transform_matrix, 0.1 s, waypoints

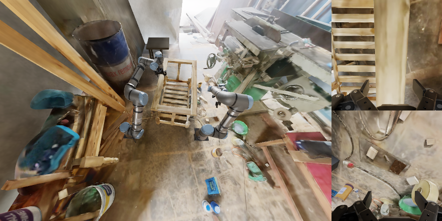R 395 -746 239, -50 -14 -85, 61 -75 -24, 87. L 660 80 524, 6 -4 -100, 12 99 -3, 87. Camera -329 -19 1390, 49 2 -87, 3 -100 -1
right matrix: 0.608 0.614 -0.504 0.395 0.642 -0.753 -0.143 -0.746 -0.468 -0.237 -0.852 0.239; gripper: 0.087
left matrix: -0.991 0.122 0.057 0.660 0.120 0.992 -0.037 0.080 -0.061 -0.029 -0.998 0.524; gripper: 0.087

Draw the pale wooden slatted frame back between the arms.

right matrix: 0.554 0.676 -0.486 0.402 0.714 -0.686 -0.142 -0.735 -0.429 -0.268 -0.863 0.256
left matrix: -0.991 0.122 0.056 0.659 0.121 0.992 -0.037 0.079 -0.060 -0.030 -0.998 0.525
